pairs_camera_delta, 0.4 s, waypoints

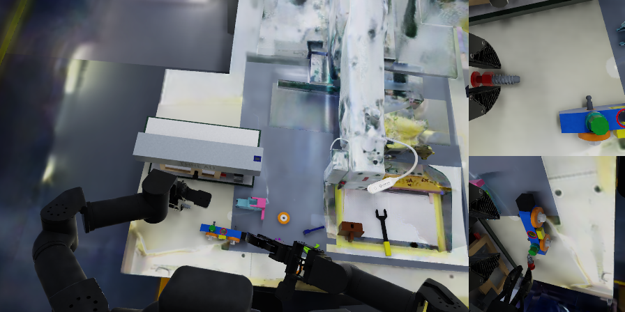R 64 267 1289, -64 -17 75, -71 -25 -66, 44. L -190 165 1423, 3 32 95, -32 90 -30, 23. Camera 1441, 1 -37 -93

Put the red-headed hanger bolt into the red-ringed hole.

R: position x=+1 y=+1 z=+0 rotation rx=-0.2 ry=+0.1 rz=+0.0 grip=+1 | L: position x=+3 y=+5 z=+0 rotation rx=-0.5 ry=+0.5 rz=+0.3 grip=-1
